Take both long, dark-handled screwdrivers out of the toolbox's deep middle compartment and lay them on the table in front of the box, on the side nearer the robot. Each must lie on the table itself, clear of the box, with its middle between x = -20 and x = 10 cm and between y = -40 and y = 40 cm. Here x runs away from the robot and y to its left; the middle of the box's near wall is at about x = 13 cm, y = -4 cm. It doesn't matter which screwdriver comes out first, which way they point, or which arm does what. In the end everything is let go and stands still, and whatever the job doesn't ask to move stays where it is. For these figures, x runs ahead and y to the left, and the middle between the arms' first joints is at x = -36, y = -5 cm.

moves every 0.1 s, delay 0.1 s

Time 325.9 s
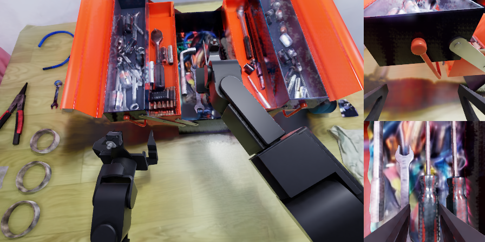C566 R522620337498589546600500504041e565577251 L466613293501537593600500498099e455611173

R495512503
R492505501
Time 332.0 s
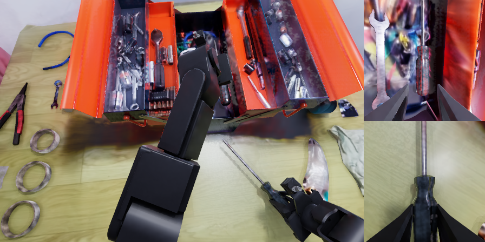C566 R563632251473588539578497562032e643577195 L526608331542582540588453505040e476586243

R495511491496501501490 L501505502e496495505
R494510492497500501490 L502498501e496496505
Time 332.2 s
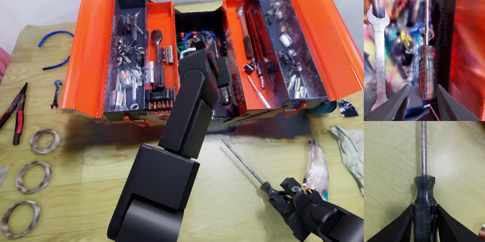C566 R563632251473588539578497562032e642577195 L527609331542582538588453505040e476586244

R494510492497500501490 L499497502
R496508493 L494499503
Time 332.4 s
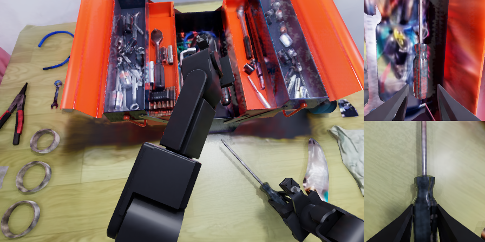C566 R563633251473588538578498562032e642578195 L529609330543582538587452505040e476586244

R498505496 L493499503
R499502498 L494499503
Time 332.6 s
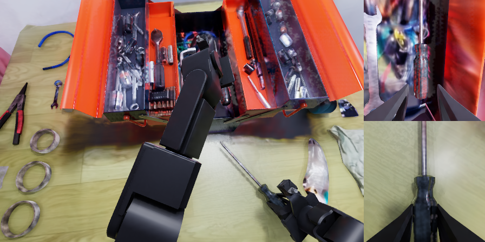C566 R562634250472589537578499562032e642578194 L528609331543582538588452505040e476586244

R499501499 L497499502
hold
